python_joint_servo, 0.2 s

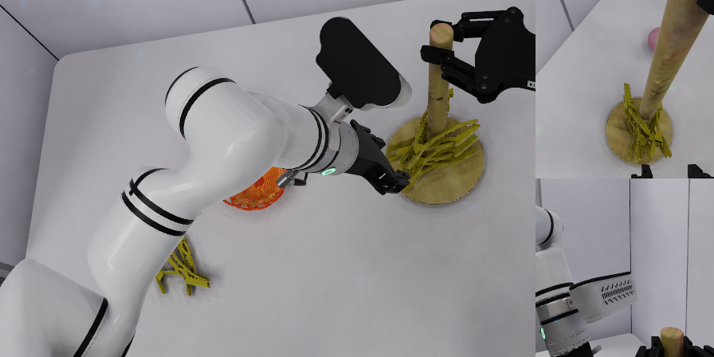R joints 35 112 -62 -52 -82 -79 88, 467 -46 322, 39 91 -9, 92 -40 0, 22. L joints -54 -112 99 76 136 85 -168, 410 12 161, 22 -34 -91, -85 -52 -1, 45. Camera 144 -12 863, 33 22 -92, 2 -97 -22
right.servo_j([0.608, 1.962, -1.091, -0.905, -1.424, -1.378, 1.542])
right.gripper.move(0.022)
left.servo_j([-0.943, -1.954, 1.724, 1.318, 2.378, 1.484, -2.934])
left.gripper.move(0.045)

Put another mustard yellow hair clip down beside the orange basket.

right.gripper.move(0.000)
left.servo_j([-0.931, -1.930, 1.740, 1.342, 2.356, 1.490, -2.950])
